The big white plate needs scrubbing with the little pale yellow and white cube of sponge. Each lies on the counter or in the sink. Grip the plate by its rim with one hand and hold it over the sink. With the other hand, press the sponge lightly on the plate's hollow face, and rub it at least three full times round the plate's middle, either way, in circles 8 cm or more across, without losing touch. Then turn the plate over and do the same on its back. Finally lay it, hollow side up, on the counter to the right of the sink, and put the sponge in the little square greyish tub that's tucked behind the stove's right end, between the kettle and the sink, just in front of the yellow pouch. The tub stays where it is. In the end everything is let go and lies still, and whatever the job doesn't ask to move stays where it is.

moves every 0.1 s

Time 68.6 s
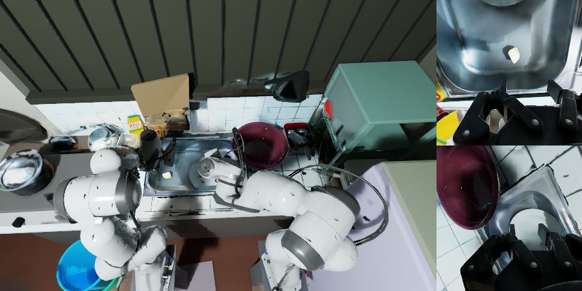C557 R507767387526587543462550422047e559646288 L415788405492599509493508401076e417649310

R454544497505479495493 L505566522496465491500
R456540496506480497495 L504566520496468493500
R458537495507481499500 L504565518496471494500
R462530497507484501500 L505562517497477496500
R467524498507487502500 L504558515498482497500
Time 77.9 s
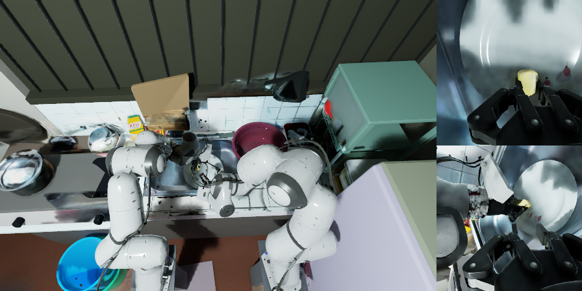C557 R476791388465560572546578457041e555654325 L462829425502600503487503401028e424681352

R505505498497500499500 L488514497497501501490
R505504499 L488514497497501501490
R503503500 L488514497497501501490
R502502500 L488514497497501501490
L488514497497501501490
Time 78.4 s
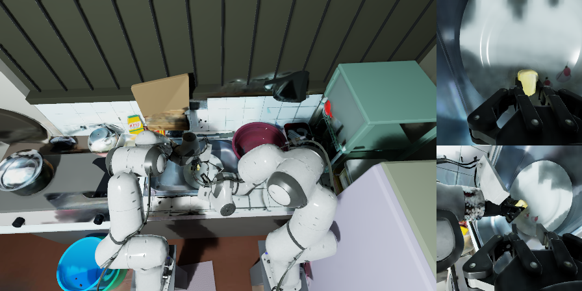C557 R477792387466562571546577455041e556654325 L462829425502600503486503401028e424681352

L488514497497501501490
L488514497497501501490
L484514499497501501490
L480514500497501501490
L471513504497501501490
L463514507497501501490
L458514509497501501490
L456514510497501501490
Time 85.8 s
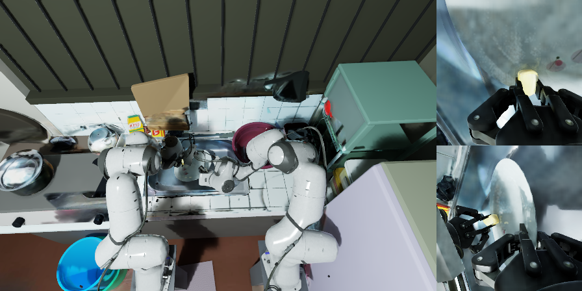C557 R470819411456569557556571457008e568687362 L437828436501598522472521406028e419680352

R501491501499500499489 L498516494
R500492500499500499495 L498516494
R500492500499500499495 L498516493
R500492500499500499495 L498516493
R500492500 L498516493
R500492500 L498516493
R500492500 L498516493
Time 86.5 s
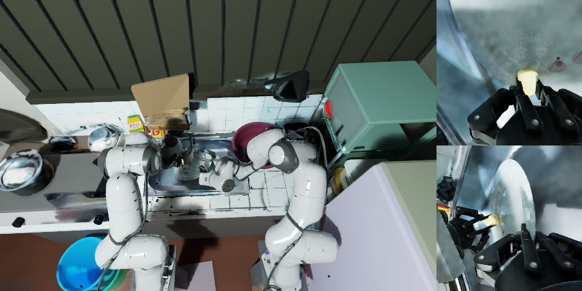C557 R470819411456570557556571457005e569687362 L437828436501598522472521406028e419680352

R500492500 L498516493
R500493500 L498510492
R500493499 L498505490497501501490
R500493499501501500495 L499489486495501501490
R500492498 L500473481494502501490
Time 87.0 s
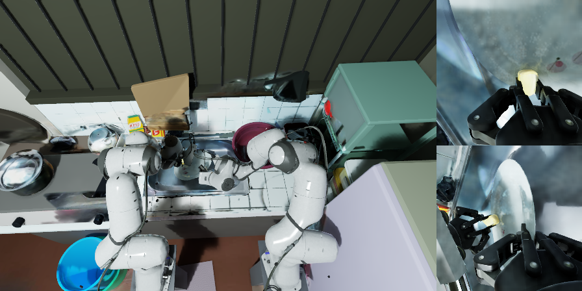C557 R470818411457570556556570456005e569687361 L438827436501598521472521406028e419679351

R501486497502504501495e503489494 L501452475492502502490
R501480495503507501495e502484491 L501433472492503502490
R503470493504512502495 L502420469492503503490
R506463492506516502495 L503415466491503503490
R509455490508520502495 L507416464491503503490
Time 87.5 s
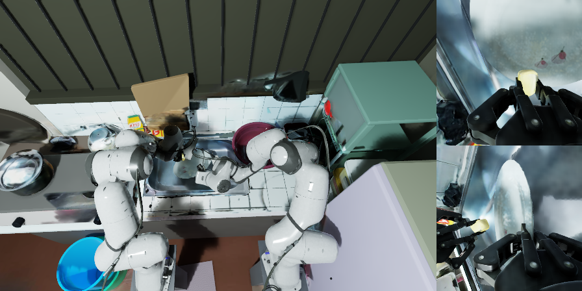C557 R469812409462570561550571450005e569683359 L441806432500599514470513405028e417667340

R511449489509523503495 L510419463491503502490
R513444488510525504495 L515422465491504502490
R515442488510525504495 L519425467491504502490
R517441489511525504495 L525429471492504502490
R519441490512526504495 L531431476492503502490
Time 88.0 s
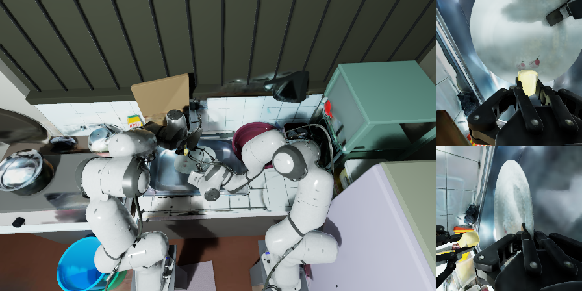C557 R470797405479566572531574441005e565671349 L449780425498600505468504405028e421655324

R520441490512526504495 L539436482492503501490
R521441490513526504495e478456444 L545440486492503501490
R522441490513525504495e478459441 L553447491491503500490
R524440491514525503495 L558452494491503500490
R526440491515525503495 L564460499491502500490
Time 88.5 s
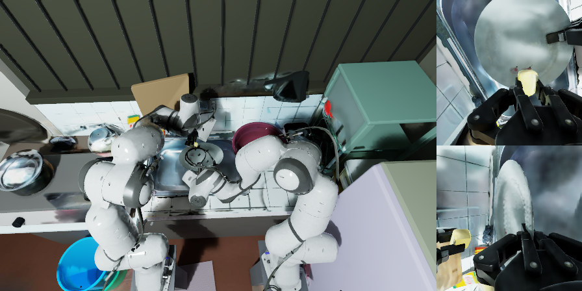C557 R475782399500563578509578438005e560659335 L466759422496600498464497407028e426653320

R529441491515525503495 L568467504491501500490
R531444491515524503495 L572478509490501499490
R533447491515524503495 L573485513490501500490
R533453494514521502495 L568496516490501500490
R531457496514519501495 L564504517491501501490
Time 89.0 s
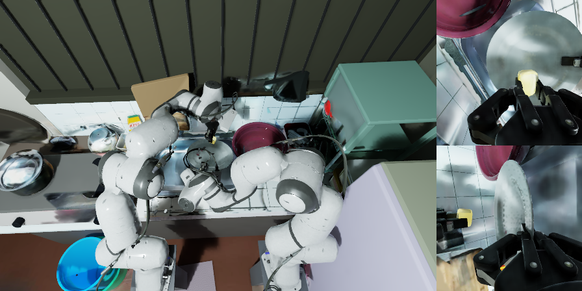C557 R483769394520558579490581443005e557652321 L492750425496599490461489408028e432659330

R527465499512514501495 L549516514492501501490
R523470502511511500495e494490465 L537526510494501501490
R518476505510507500495 L520533505495500501490
R514480506509505499495 L508535500497500501490
R511482507508504499495 L501529499
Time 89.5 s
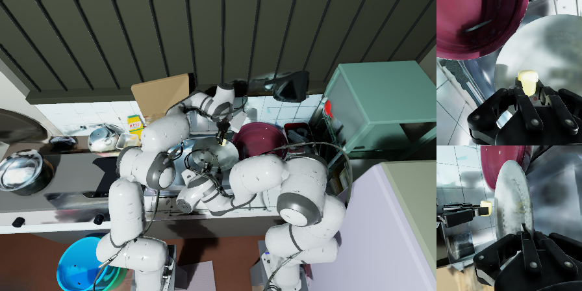C557 R487764392527555579484583447005e556649313 L503761427496599484461483409028e438670341

R509484507508503499495 L500522499
R508484507508503499495 L499514497
R508484507508503499495 L499509496
R508484507508503499495 L499504496
R508484507508502499495 L499502496
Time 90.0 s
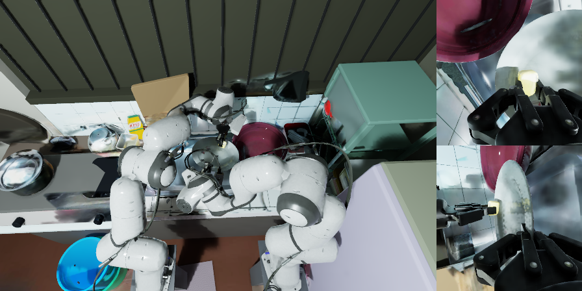C557 R488764392527555579483583447005e556649313 L503766427496599483461483409028e438671343

R508484507508502499495 L499501497
R508483507508502499495 L499501497
R507483508508502499495 L499501497
R507483508508502499495 L499501496
R507483508508502499495 L499501496
R507483508508502499495 L498500496
R507483508508502499495 L498499497
R506484507507502499495 L497499498
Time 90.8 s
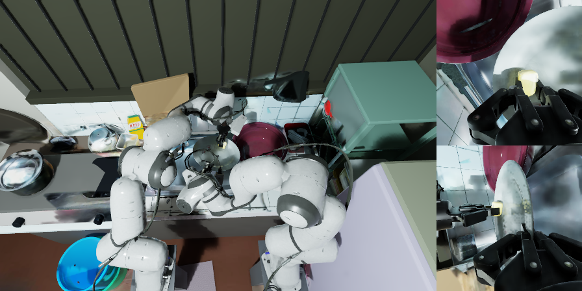C557 R489763393528553580483585450005e556649312 L503766427496599483461483409028e438671343

R504488505505501499495 L498499498
R503492504504500499495 L497499497
R502492504503500499495 L497499497
R502492504503500499495 L496499497
R501492504503500499495 L496499497
R501492504503500499495 L496499497
R501492504503500499495 L496499497
R501492504503500499495 L496499497
R501492504503500499495 L496499497
R501492504503500499495 L496499497
